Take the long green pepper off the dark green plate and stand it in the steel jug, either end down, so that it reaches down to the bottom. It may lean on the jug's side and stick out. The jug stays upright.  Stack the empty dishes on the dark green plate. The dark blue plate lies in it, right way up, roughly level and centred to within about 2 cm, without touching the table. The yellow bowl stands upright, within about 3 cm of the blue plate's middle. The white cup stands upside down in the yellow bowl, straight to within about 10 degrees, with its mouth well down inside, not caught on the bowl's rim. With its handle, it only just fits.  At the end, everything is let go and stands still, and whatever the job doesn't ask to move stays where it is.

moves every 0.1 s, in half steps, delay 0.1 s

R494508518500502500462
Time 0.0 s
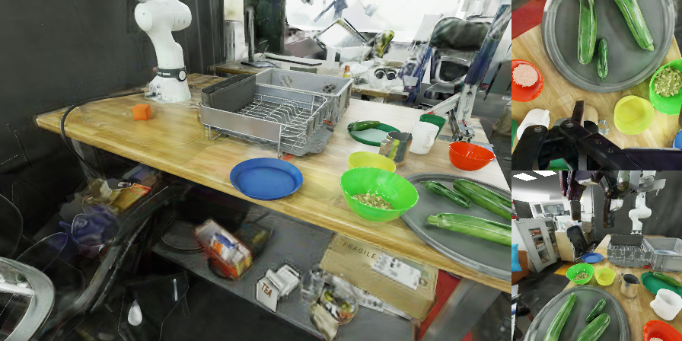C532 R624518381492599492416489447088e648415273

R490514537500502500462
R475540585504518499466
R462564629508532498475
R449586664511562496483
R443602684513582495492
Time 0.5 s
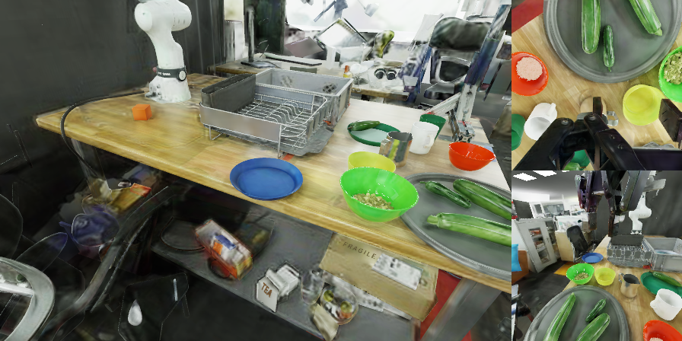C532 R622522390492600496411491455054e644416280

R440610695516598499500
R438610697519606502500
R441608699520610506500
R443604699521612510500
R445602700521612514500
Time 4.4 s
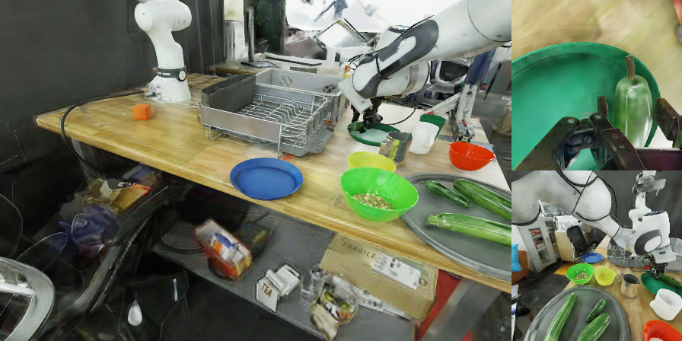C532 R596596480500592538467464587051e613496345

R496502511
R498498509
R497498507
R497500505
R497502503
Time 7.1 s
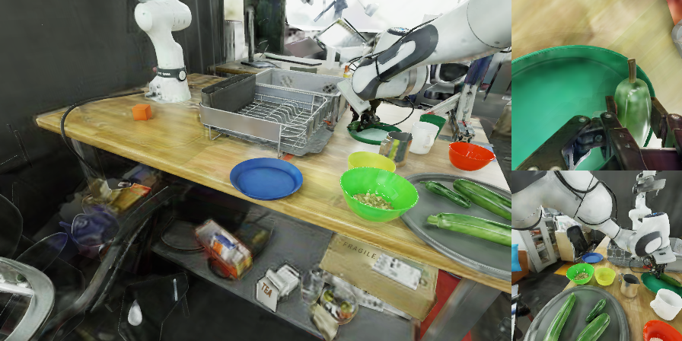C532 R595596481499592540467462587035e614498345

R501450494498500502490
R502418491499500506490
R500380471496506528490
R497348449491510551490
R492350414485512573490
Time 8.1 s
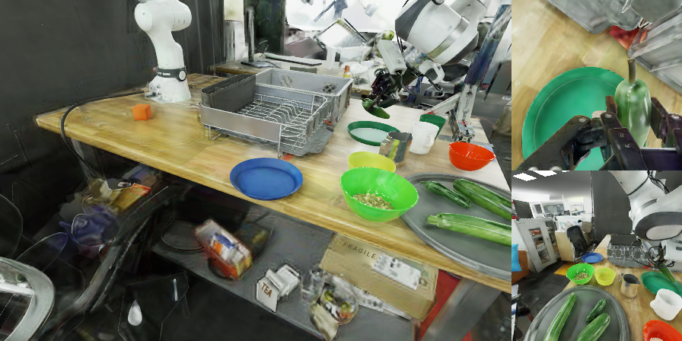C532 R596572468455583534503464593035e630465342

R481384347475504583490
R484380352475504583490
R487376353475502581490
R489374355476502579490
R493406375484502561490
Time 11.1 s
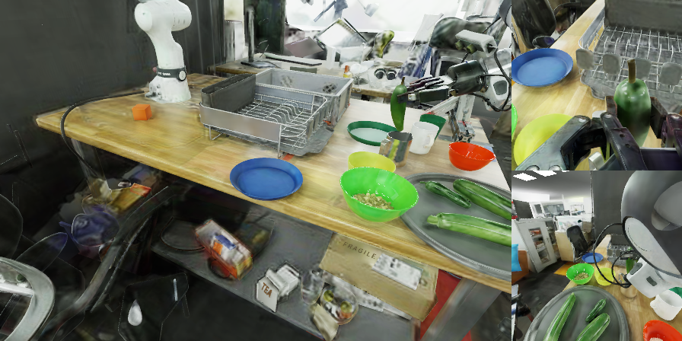C532 R594551428409537520522501597035e655443329

R515560501
R521576502
R526586505
R524586507
R522582509
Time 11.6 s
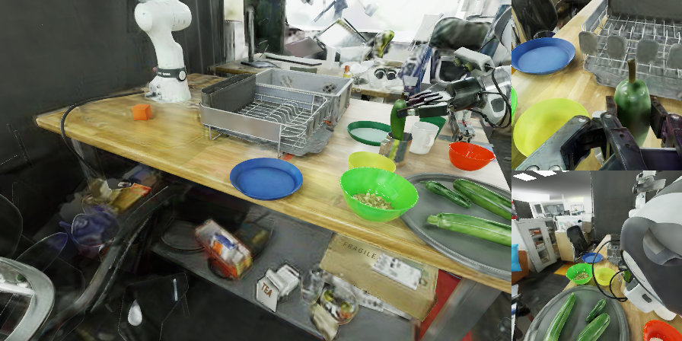C532 R597562426409537520522502598035e656447333

R519570510
R517558511
R513542512
R510530510
R506518509
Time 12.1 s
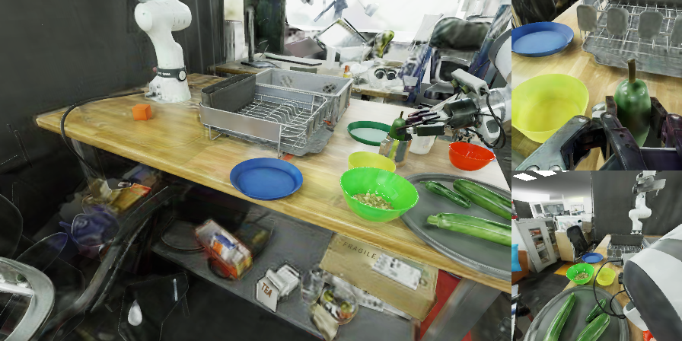C532 R599573426409536520522502597035e659455337

R506510509
R506506507502500498527
R506506507502500498527
R505506505502500498527
R505506505502500498520
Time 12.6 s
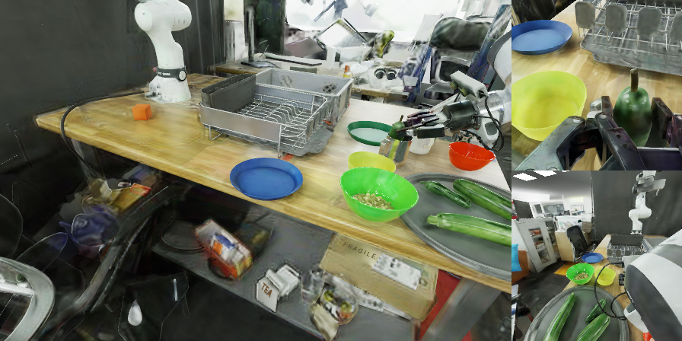C532 R599574426409536520522501597047e659456338

R503506503500500498511
R502506502
R500506502
R498504500
hold
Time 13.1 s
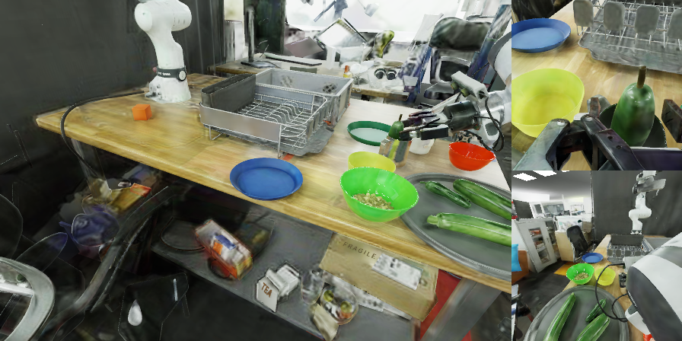C532 R600574427409537521523501597063e659456338

hold
hold
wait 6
R506480499
R512462497
R518410488505498495500
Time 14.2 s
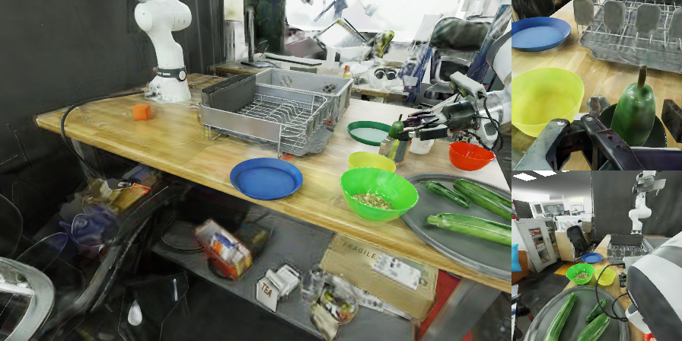C532 R600574427409537521523501597063e658455338

R524364478512496491500
R473370449529488473460
R423398416546480455460
R384452398560470438461
R364496392568464426470
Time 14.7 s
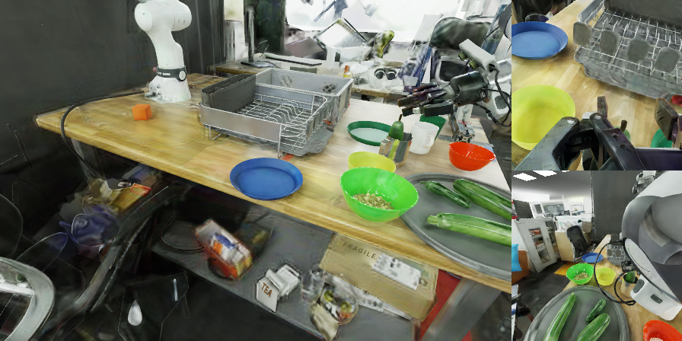C532 R596557427413543523517483597046e653443330

R369520395569456422479
R385530404569452420488
R400530415567448420500
R406528426565444421500
R410526433557440424500
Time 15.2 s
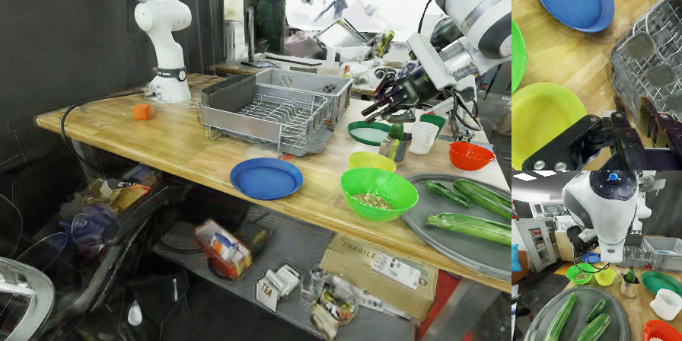C532 R569561412434570526474446580020e634433320

R411524439553440425500
R421522447544442431500
R429526456539444434500
R441526464531450442500
R448526468527454445500
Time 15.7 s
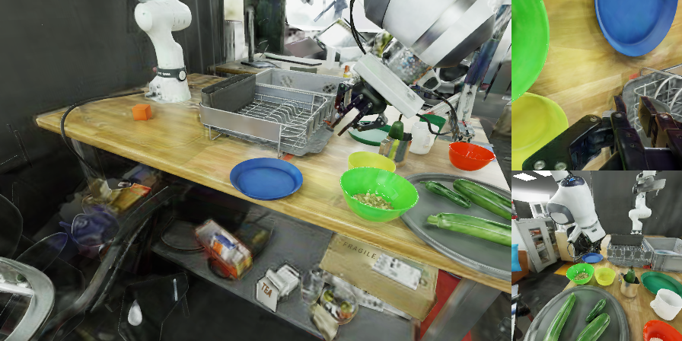C532 R549565401458586529427449546020e615434313

R446522469525454445500
R441522466523452444500
R426528459519444437500
R412532460517438429500
R398536465516432421500
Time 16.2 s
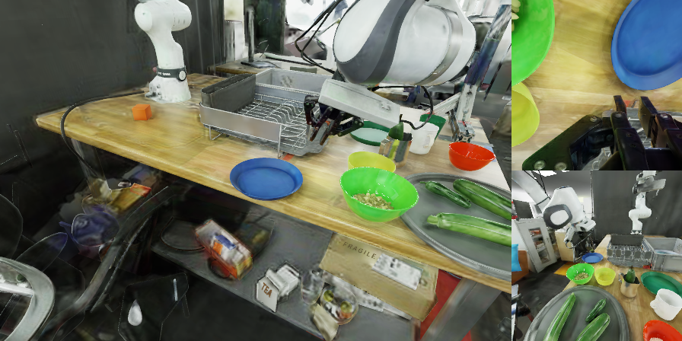C532 R536568393479593531404474513020e594438298

R391538470515428417500
R388542475510424414500
R389544479505424411500
R388544481500426414500
R384544484496428417500
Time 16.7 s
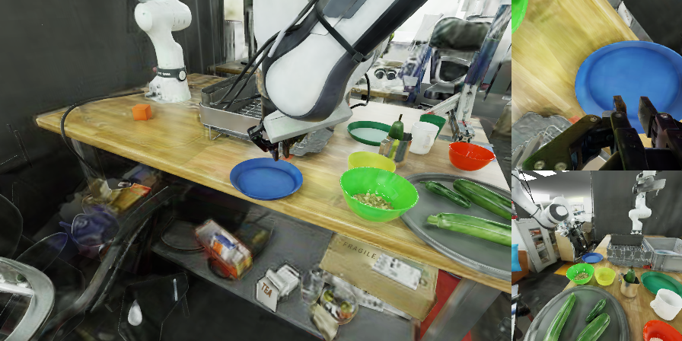C532 R514572381511594533408522468020e576452283

R382548484493440430500
R382554484492452442500
R406566500494466460500
R428574518495476475500
R462566533497484484500
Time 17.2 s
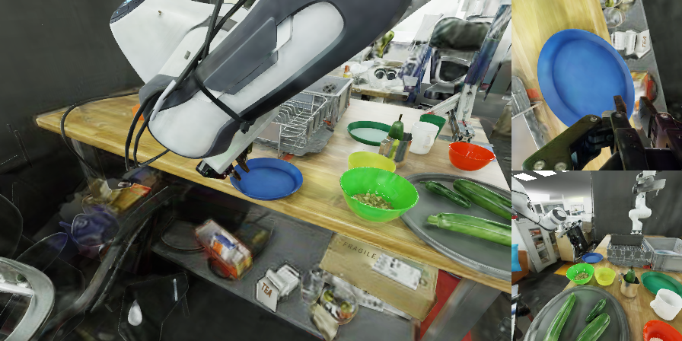C532 R494579372533587536434549443020e566475285

R490558539497490488500
R503538534496492493500
R505520525496494493500
R505508515495494495500
R506504511495496495500
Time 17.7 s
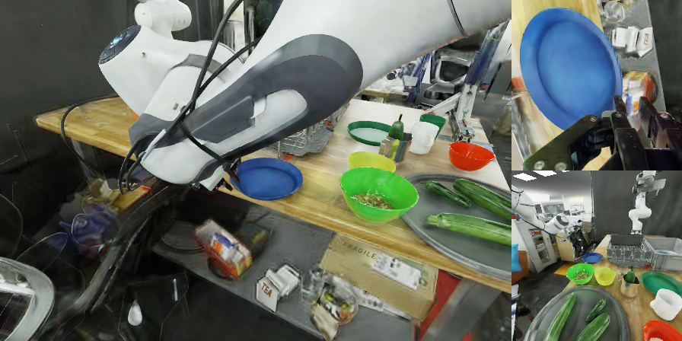C532 R490586376535586538438551441020e564489290

R508504509495496495500
R512506508494496493500
R510508510495496495500
R506506509
R503506505
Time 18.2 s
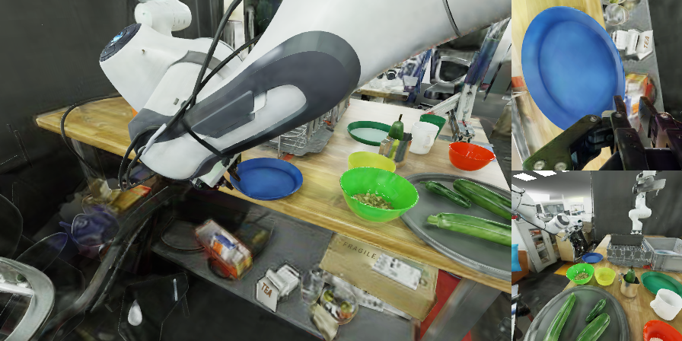C532 R491586376536586537440551439020e565490292

hold
R499500496
R499498494
hold
hold
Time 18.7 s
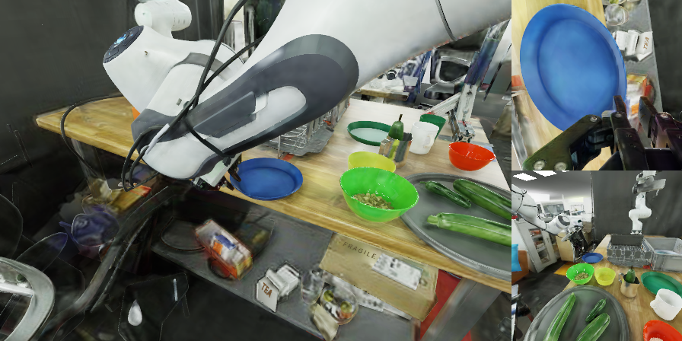C532 R491587377536586536441551438020e565491293

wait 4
R504498501
R504498501
R503502505
R500508508
R504520511
R510534516
R513544522
R512548526
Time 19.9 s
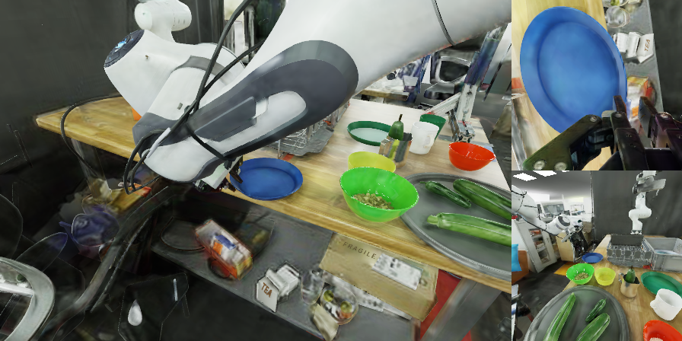C532 R492589377537586536441552438020e565491293

R507546525
R499540525503498505500
R494532522501498506500
R490524519501498506500
R489516515502498508500
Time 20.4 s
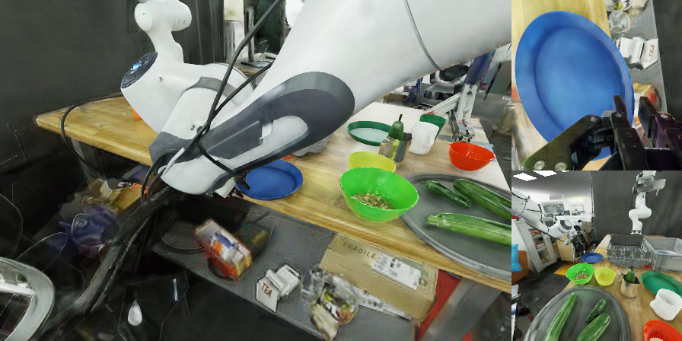C532 R496595379539585536442553438020e565494295

R486512513502498508500
R488510511502498508500
R490510508501498506500
R493510508501498506500
R495510507501498506500
R495510507501498506500
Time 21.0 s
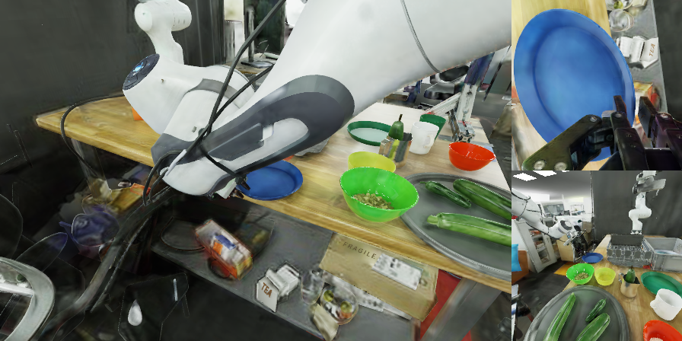C532 R496595380539585536442553438020e565495295

R495510505501498506500
R493508506501498506480
R493506504501500506480
R495504503501500504484
R498502500501500504493
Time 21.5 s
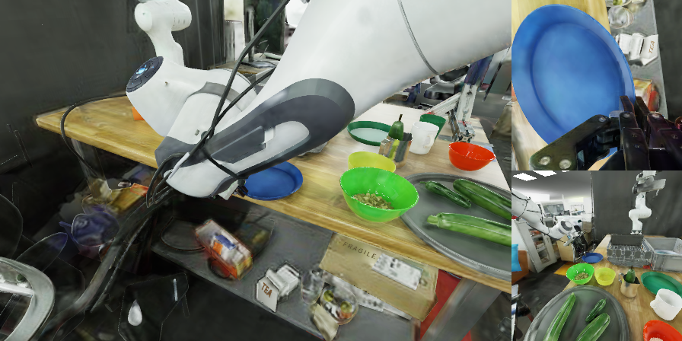C532 R496596381537585537441552438007e565494295

R498502500501500504494
R498504498500500502494
R499504496498502500494
R499504496
R499502496
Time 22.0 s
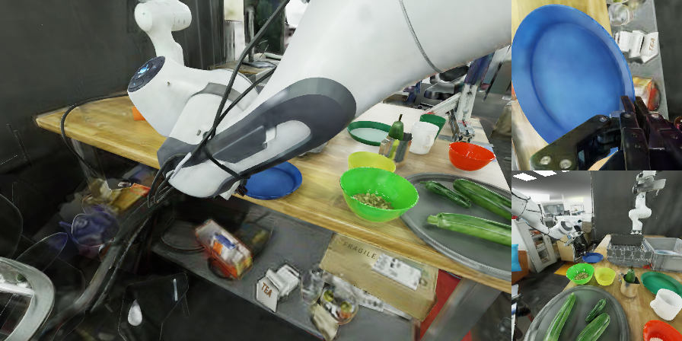C532 R496596381536585537441552438007e565494295

R499502496
R499502496
R499502496
R499502496
R499502496
R499502496
R499484496
R500466498
R500416498
R502368500
R506324499
R516298497501500496495
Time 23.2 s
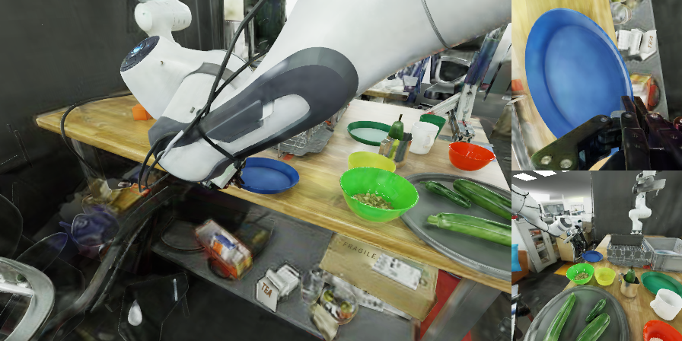C532 R493588381535586536439550439005e566489294

R555304517503500493500
R590322538502500491500
R636368569502500489497
R667406591501502487497
R682440604502502489497
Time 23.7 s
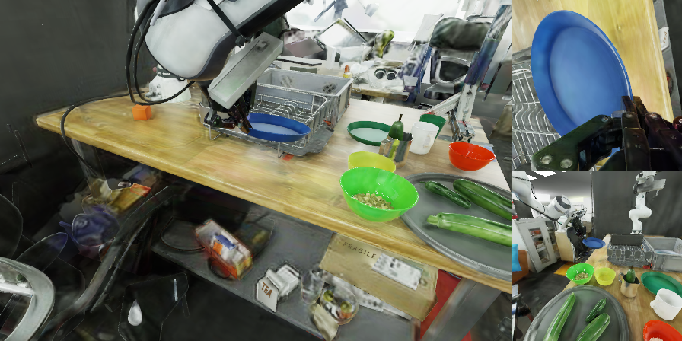C532 R501556388537586536437551442004e570469293

R681462610503500493497
R677474611503498495497
R675478610503498495497
R673480608
R669482609501496496497
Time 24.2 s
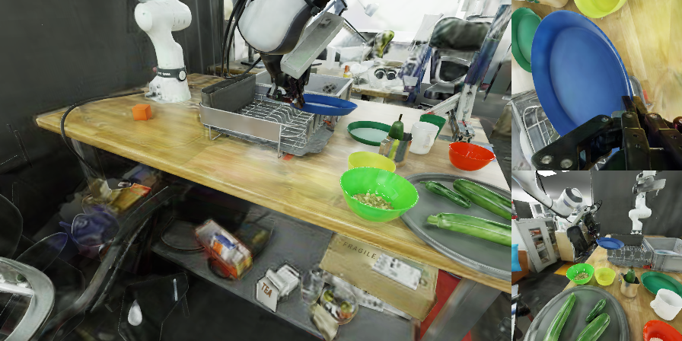C532 R532551409542584535436555446004e577458298

R667484611503496497497
R666486614503498497497
R664490616503498497497
R662492616505498495497
R659500621505496495497
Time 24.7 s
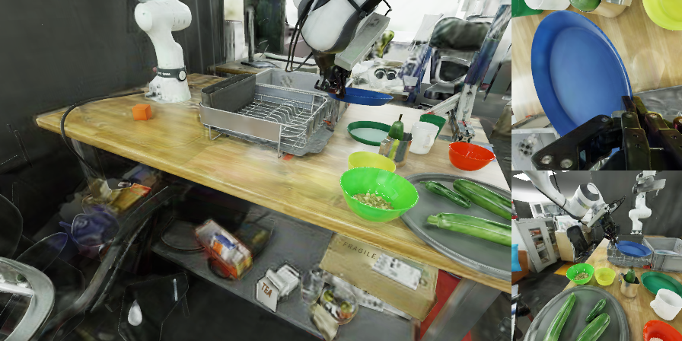C532 R562552431545583534435556449004e584455308

R656510624507496494497
R634546618507496492497
R611580615507494492497
R561612591505494493497
R521632571505492495497
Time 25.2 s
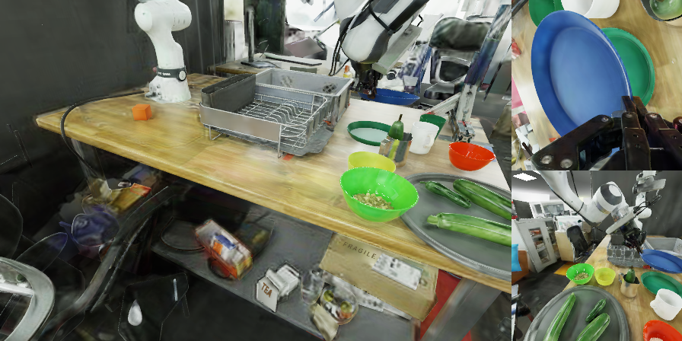C532 R590559449547582533434557451004e591460320

R497618552505492495497
R486596540507492496497
R487558534508494498497
R491530533508496500497
R494506530506496501497
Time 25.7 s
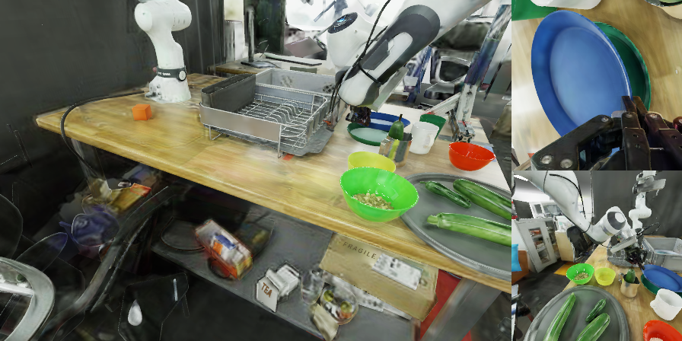C532 R591581453548581533436559450004e590475328

R498492529506496501497
R500488527504496501497
R501488524
R503490522
R502490520
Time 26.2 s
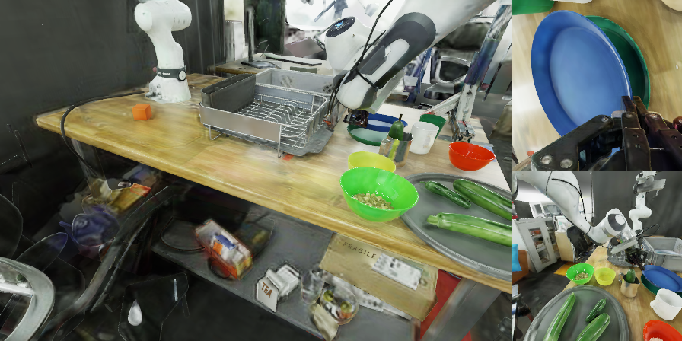C532 R591582454548581534436559450004e590477328

R502492518
R501494514
R502496510
R503498505
hold
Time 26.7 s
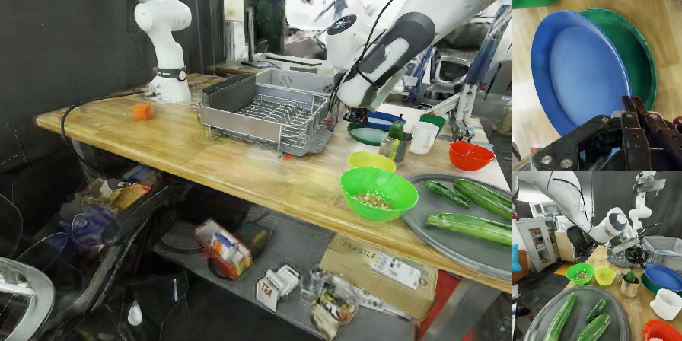C532 R591581456547581536436559450004e591478329

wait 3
R499498496
R499498496
R499500496
hold
hold
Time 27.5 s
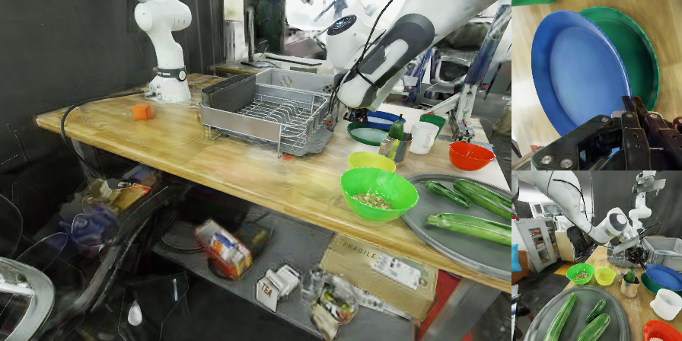C532 R591581457547580536437559450004e590478329

R502500498
hold
R503506495502502500497
R507514494504502499496
R510530492512500499496
R512544491518500498497
R512550489516502499497
R510548490512502497496
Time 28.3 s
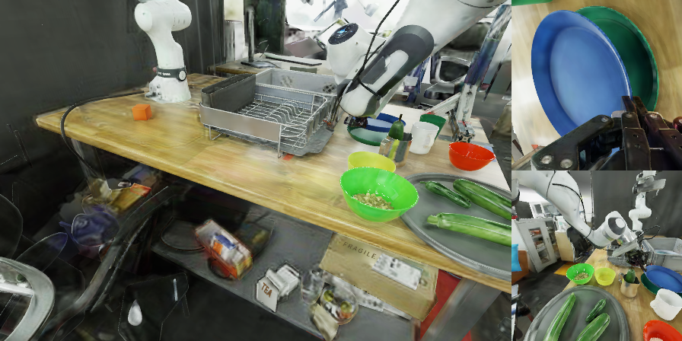C532 R592585456547579540438562452004e589480328

R507534494508502498497
R504520499
R504506501
hold
hold
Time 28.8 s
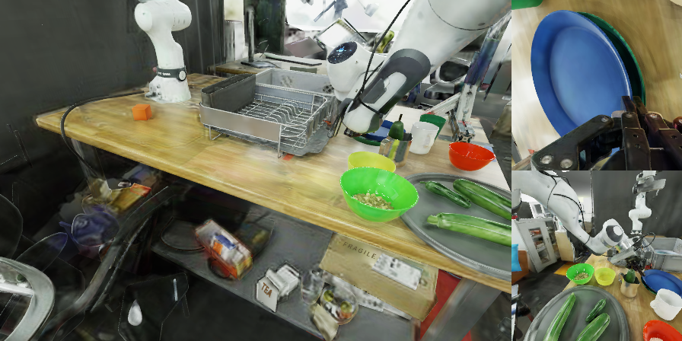C532 R593591455548577542438564454004e587484327

hold
R500500500502502502514
R500500500502502500514
R500500500502500500513
hold
hold
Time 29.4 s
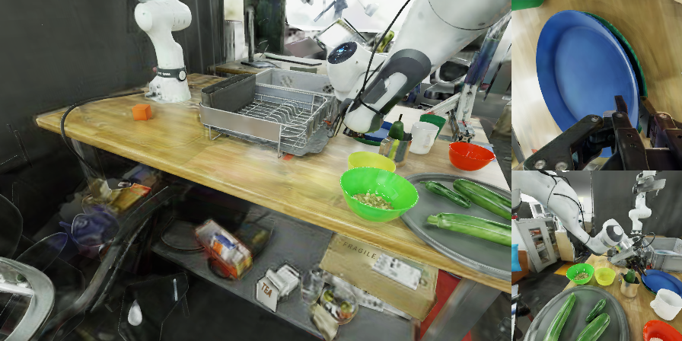C532 R593591456548576543438564456018e587484327

hold
R502504498
R500504498
hold
hold
hold
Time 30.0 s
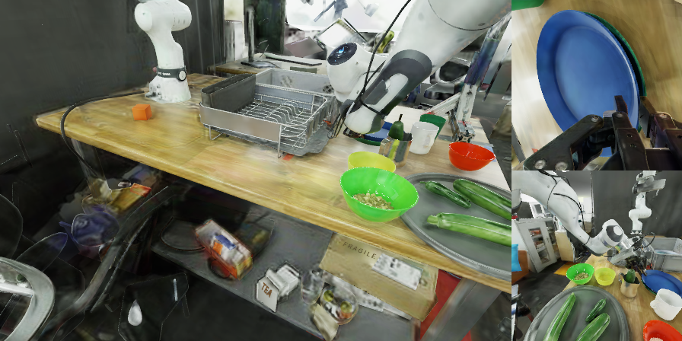C532 R593591456548576543438565455018e587483327

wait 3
R495486495
R490474490
R464438457497504507512
R442404422494510511512
R421402370487524525509
R411414323477536536500
R410434290469548546500
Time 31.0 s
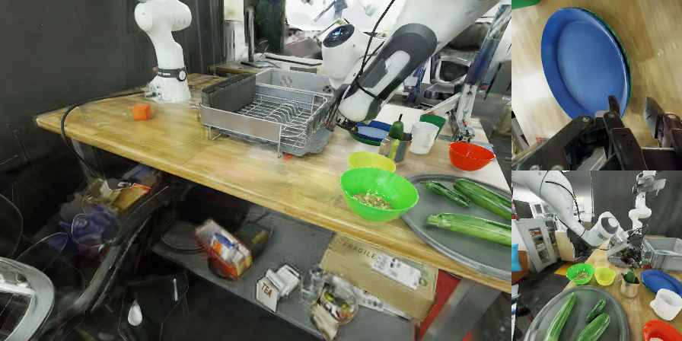C532 R583581449545579542432560458031e585474322

R411450276463552549500
R415456275461554547500
R418458280460554543500
R442490318466544534500
R465518354474532524500
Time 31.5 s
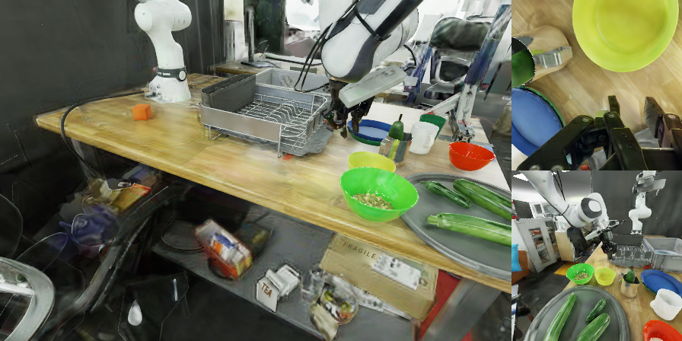C532 R564573415529594516409532474031e587453310

R492538406483522514500
R509546445487514507500
R509532474493508506500
R504518491497506505500
R499510496497506505500
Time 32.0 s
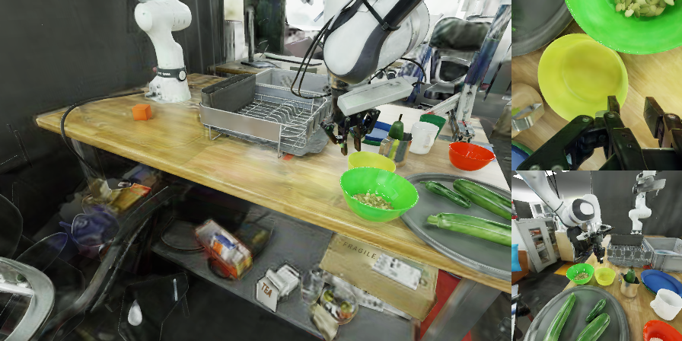C532 R562578400524597505405525481031e589448307

R496506499497506505500
R496506499497504505500
R496506499497504505500
R498504500
R498504500
